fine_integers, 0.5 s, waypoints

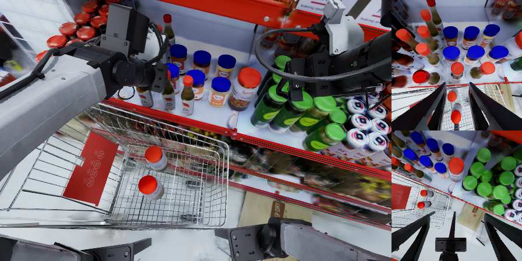R 277 -269 311, 45 2 -89, 2 -100 -1, 98. L 438 29 195, 61 -29 -74, -42 -91 1, 41. Camera 61 -9 583, 45 -11 -88, -12 -99 6
27671,-26897,31068,-30417,-296,-7191,9820,43820,2912,19542,27179,-5901,10553,4110

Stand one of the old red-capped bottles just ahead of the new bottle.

27675,-26890,31078,-30412,-302,-7199,9820,45654,2519,21226,26717,-5702,11686,4140
